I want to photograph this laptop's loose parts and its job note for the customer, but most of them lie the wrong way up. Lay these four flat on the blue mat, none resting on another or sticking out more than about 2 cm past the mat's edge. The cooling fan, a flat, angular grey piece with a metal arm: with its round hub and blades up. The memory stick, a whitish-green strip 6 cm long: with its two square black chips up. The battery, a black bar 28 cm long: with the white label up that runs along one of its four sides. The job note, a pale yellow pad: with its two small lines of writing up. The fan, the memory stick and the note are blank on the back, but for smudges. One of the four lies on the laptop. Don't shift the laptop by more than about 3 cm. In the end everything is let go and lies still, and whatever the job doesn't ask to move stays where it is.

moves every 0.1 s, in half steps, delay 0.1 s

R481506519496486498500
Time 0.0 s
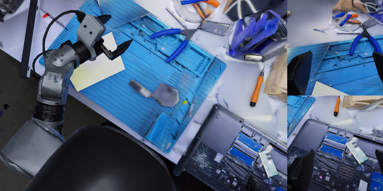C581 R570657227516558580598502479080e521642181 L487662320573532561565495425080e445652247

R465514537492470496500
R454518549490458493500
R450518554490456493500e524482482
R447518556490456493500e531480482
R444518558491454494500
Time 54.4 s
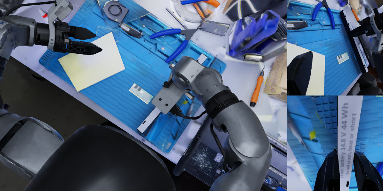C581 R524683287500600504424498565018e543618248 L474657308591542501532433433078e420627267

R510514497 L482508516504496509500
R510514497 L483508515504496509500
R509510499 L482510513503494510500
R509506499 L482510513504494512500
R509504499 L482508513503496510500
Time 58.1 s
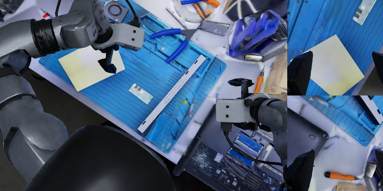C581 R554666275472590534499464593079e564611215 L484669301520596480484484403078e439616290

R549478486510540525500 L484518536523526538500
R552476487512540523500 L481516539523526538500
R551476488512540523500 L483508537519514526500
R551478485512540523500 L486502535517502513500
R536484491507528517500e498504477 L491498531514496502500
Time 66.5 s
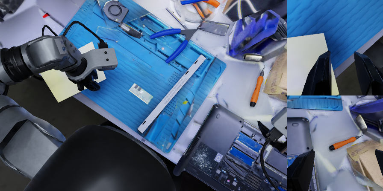C581 R576658268474572565564462567079e564610201 L470677286530594484529475408030e424623275

L491492514506454481500
L484496509503454483500e469504441
L481498509504456482500e469492436
L484500505503456480500
L485502506503456480500
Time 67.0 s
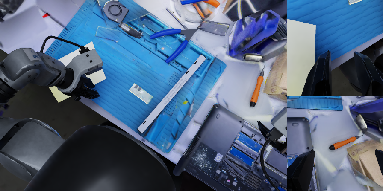C581 R576658268474572565564462567079e564610201 L469677281549587491551463423030e418627260

L481502504503458480500
L474506502501458482500
L470510500503460483500
L466512500503460483500
L463514497501460484500
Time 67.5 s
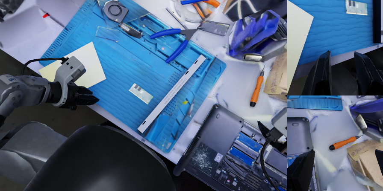C581 R576658268474572565564462567079e564610201 L469677278568573506563447443030e416628242

L461518494498460484500
L459520491498462484500
L456522487497464482500
L455524483495464484500
L454524481494466482500
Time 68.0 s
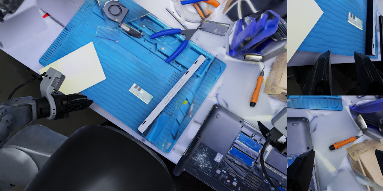C581 R576658268474572565564462567079e564610201 L465677276578557527563432463030e420628227

L454526477493464483500
L452526475493466483500
L451528474491466481500
L450528475491466481500
L451528474490466480500
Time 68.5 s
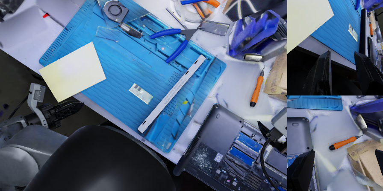C581 R576658268474572565564462567079e564610201 L459679274579540547554418480030e426629219

L452524478491466477500
L450526479489466478500
L448526479489464478500
L446526480491464477500
L446526480490464475500
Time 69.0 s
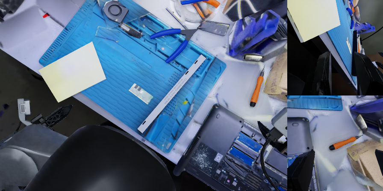C581 R576658268474572565564462567079e564610201 L452681273572523566535407493030e430633218

L444526481488464477500
L447526482488468479500
L453526482489472481500
L459524481487476485500
L469520481488486494500
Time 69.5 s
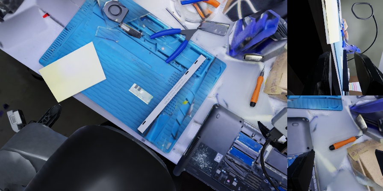C581 R576658268474572565564462567079e564610201 L444683274558508581514401500030e432638222

L473518480488490497500
L475518483489490495500
L473518483488488494500
L470518482488488494500
L470518482488488494500
